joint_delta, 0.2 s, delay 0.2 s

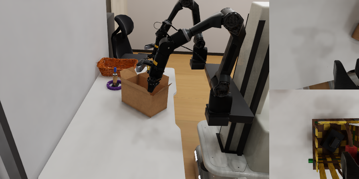R joints 3 105 -40 -18 22 60, 284 -319 135, 12 -12 -99, -69 -72 0, 9. L joints -1 82 -48 -5 42 12, 297 282 256, 25 -6 -97, -22 -98 0, 23. Camera 276 1183 758, 9 -87 -49, -99 -11 0

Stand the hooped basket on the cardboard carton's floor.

R550408466545611439491 L500500500500500500501
